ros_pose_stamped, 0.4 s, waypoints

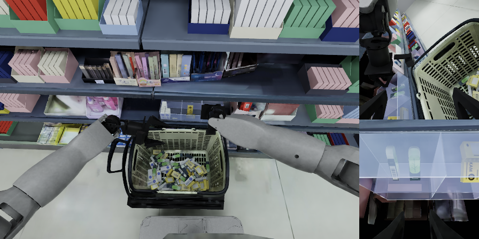R 637 -89 538, 70 -5 -71, 8 100 0, 28. L 472 124 604, -8 -97 -24, -72 22 -66, 75. Base. Camera 160 61 1260, 50 0 -87, 0 -100 0
right_pose: {position: {x: 0.6374, y: -0.0895, z: 0.5384}, orientation: {x: 0.036, y: 0.925, z: -0.013, w: 0.378}}
right_gripper: {position: 0.0284}
left_pose: {position: {x: 0.4716, y: 0.1241, z: 0.6042}, orientation: {x: 0.286, y: -0.733, z: 0.556, w: 0.268}}
left_gripper: {position: 0.0748}
base: {forward: 0.0000, left: 0.0000, turn_left: 0.000}

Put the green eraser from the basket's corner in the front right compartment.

right_pose: {position: {x: 0.5964, y: -0.0904, z: 0.5579}, orientation: {x: 0.033, y: 0.924, z: -0.012, w: 0.380}}
right_gripper: {position: 0.0459}
left_gripper: {position: 0.0762}
base: {forward: -0.0001, left: 0.0000, turn_left: -0.001}
